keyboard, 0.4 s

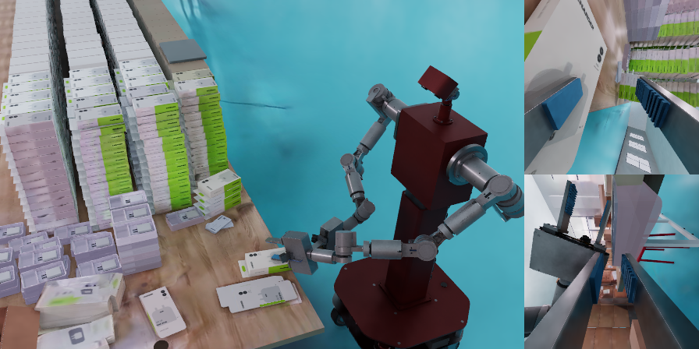R 172 1308 1398, -71 1 -70, 0 100 1, 21. L 38 1265 1381, -75 36 56, -29 -93 22, 63. Base. Head 0 54. Camera 1339, 0 56 83, 100 0 0

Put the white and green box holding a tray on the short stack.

R> a5 f2 s2 x1
